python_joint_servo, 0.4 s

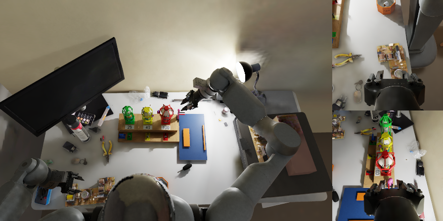R joints 14 45 -60 74 31 -20 -68, 554 -158 188, 1 51 -86, 100 -3 0, 33. L joints -33 27 96 -129 -2 7 68, 181 326 117, 0 -35 -94, -100 7 -3, 48. Camera -20 -39 1305, 44 -3 -90, -2 -100 2
right.servo_j([0.252, 0.793, -1.053, 1.284, 0.541, -0.350, -1.179])
right.gripper.move(0.033)
left.servo_j([-0.569, 0.476, 1.668, -2.246, -0.029, 0.128, 1.188])
left.gripper.move(0.048)

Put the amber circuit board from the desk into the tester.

right.servo_j([0.274, 0.792, -1.090, 1.286, 0.568, -0.342, -1.164])
right.gripper.move(0.035)
left.servo_j([-0.503, 0.468, 1.697, -2.233, 0.061, 0.072, 1.131])
